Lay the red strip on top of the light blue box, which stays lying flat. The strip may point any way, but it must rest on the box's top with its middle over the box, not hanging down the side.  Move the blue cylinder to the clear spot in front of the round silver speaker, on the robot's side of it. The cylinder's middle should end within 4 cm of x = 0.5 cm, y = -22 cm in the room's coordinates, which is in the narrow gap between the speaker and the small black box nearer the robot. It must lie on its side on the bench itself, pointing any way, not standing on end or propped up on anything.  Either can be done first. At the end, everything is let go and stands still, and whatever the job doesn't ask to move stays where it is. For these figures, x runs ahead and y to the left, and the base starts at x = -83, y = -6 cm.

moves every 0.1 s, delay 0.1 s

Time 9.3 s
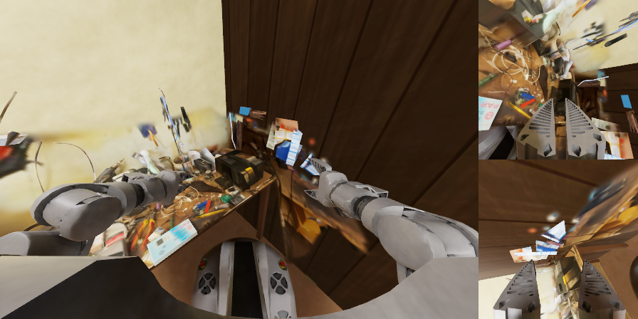C530 R567579357500535594499594465119e542588205 L447589359516551584531416545026e397573215 E500530

L503513503493510509500e462458527
L503512503495509508500
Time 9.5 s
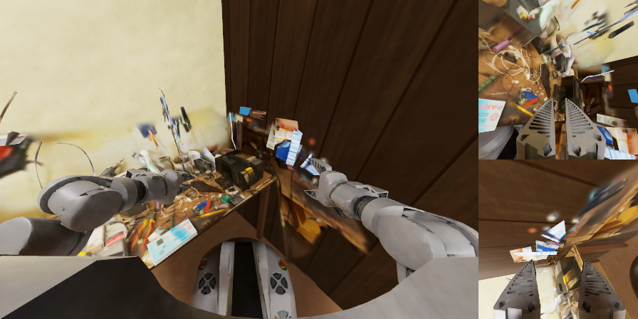C530 R567579357500535594499594465119e542588205 L448591359519556581538420547026e390566219 E500530

L504511503495509508500
L504511504494511509500e478462528
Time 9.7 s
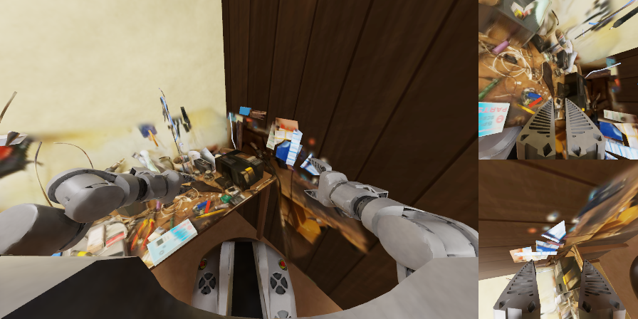C530 R567579357500535594499594465119e542588205 L449594359521560577545424547026e385560224 E500530

L502509504495509508500e480460526
L503512503494509508500
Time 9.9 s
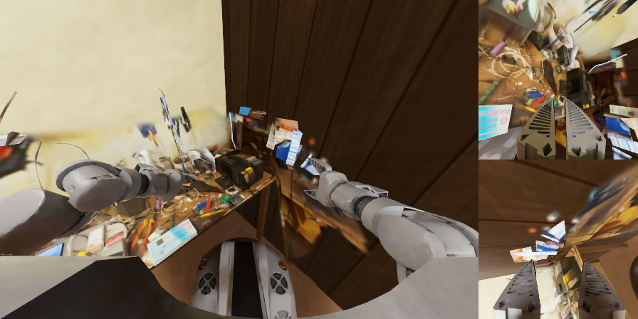C530 R567579357500535594499594465119e542588205 L450596360522564573552429547026e381553229 E500530

L504515501493510509500
L502510503495509508500e491461527
